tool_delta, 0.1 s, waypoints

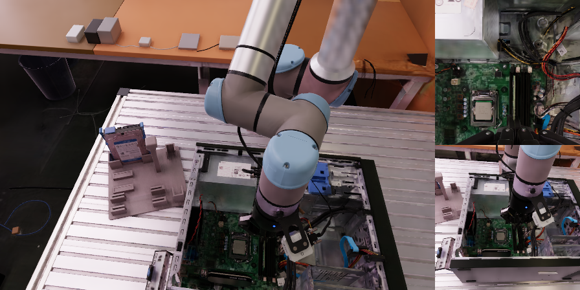R 106 655 250, 0 100 -1, 99 0 -11, 3. Camera 756, 0 79 62, 100 0 0

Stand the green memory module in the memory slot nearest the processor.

R501500534500500500497
